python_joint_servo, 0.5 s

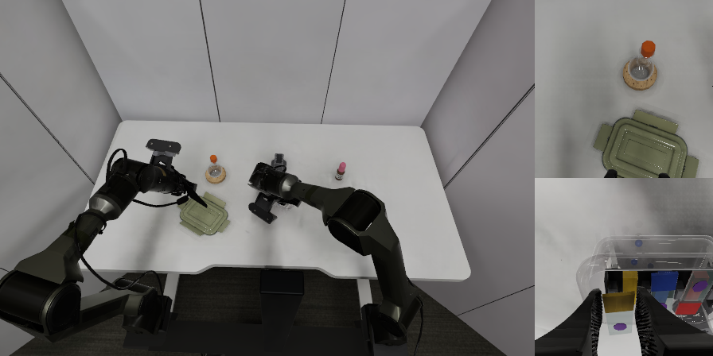R joints 52 122 -89 -27 65 -83, 328 -38 81, 32 -26 -91, 55 83 -4, 21. L joints -11 65 -50 2 47 -2, 282 242 209, 48 -10 -87, -21 -98 -1, 23. Camera -162 -14 910, 56 3 -83, 5 -100 0
right.servo_j([0.913, 2.128, -1.561, -0.477, 1.135, -1.454])
right.gripper.move(0.021)
left.servo_j([-0.192, 1.135, -0.868, 0.037, 0.827, -0.028])
left.gripper.move(0.023)

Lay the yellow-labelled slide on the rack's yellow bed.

right.servo_j([0.906, 2.121, -1.557, -0.518, 1.103, -1.441])
right.gripper.move(0.009)
